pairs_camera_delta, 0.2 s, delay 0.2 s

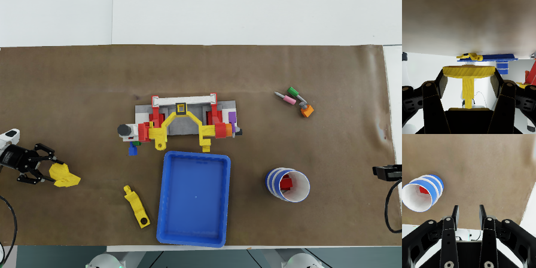R 459 90 542, 0 12 99, 100 -9 1, 36. L -522 136 789, 84 42 33, 42 -90 8, 64. Camera 858, 0 -12 -99

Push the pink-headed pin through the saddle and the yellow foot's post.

R: position x=+0 y=+0 z=+0 grip=+1 | L: position x=+57 y=+9 z=-53 rotation rx=+17.8 ry=-1.6 rz=+12.9 grip=-40
